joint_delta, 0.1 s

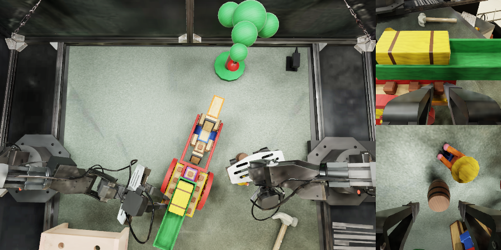R joints 2 -3 40 -15 51 -96, 31 -169 68, 16 6 -98, -33 94 0, 57. L joints -8 0 56 24 -26 -14, -89 63 103, -30 -82 -49, -94 34 -1, 11. Camera 14 -3 861, 15 1 -99, 1 -100 0

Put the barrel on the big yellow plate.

R498511506496484501501 L500500500500500500489
